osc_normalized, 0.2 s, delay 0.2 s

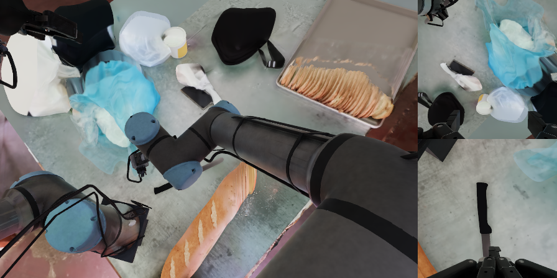R 230 234 127, 0 0 -100, 84 55 0, 0. L 369 424 539, 45 1 -89, -2 100 0, 88. Camera 60 -13 892, 35 19 -92, 22 -97 -11

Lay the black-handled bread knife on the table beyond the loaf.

[-0.035, 0.021, -0.046, 0.003, -0.002, 0.022, -0.27, 0.000, 0.000, 0.000, 0.000, 0.000, 0.000, -1.00]
